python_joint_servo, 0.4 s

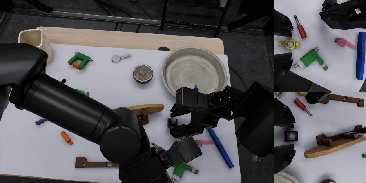R joints -45 -52 55 -128 -16 59 55, 366 -81 58, 0 50 -86, 100 0 0, 40. L joints 85 160 64 -126 132 30 55, 229 -44 38, 13 -23 -97, -87 -50 0, 39. Camera 155 21 759, 41 3 -91, 7 -100 0
right.servo_j([-0.779, -0.910, 0.968, -2.238, -0.277, 1.025, 0.952])
right.gripper.move(0.040)
left.servo_j([1.488, 2.790, 1.126, -2.207, 2.297, 0.522, 0.968])
left.gripper.move(0.039)

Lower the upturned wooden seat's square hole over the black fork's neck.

right.servo_j([-0.909, -0.909, 0.926, -2.288, -0.311, 1.108, 1.093])
left.gripper.move(0.040)
